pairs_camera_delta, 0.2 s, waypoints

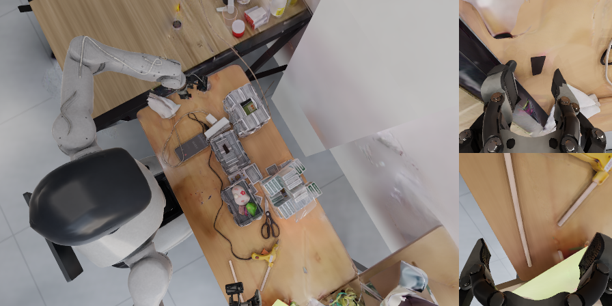R 66 606 1164, 8 -15 98, 96 -24 -12, 121. L -210 -298 1356, 11 9 99, -3 100 -9, 43. Camera 1347, 0 -11 -99

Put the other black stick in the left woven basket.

R: position x=+0 y=+0 z=+0 rotation rx=-0.1 ry=+0.1 rz=-0.1 | L: position x=-1 y=+4 z=+18 rotation rx=-0.2 ry=-0.3 rz=-0.3 grip=+1
